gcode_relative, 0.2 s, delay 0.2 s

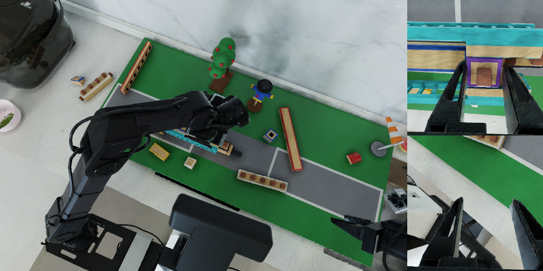R 251 -304 204, 14 57 -81, 37 -79 -49, 49. L 364 77 115, 22 4 -97, -4 -100 -5, 31. Camera 179 19 740, 27 10 -96, 35 -94 0

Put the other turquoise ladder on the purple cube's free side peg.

T1 G91 G1 X0.0 Y0.0 Z0.0 A0.0 B0.0 C0.0 S49.6
T2 G91 G1 X-0.1 Y0.5 Z-0.1 A0.0 B0.0 C0.0 S0.0
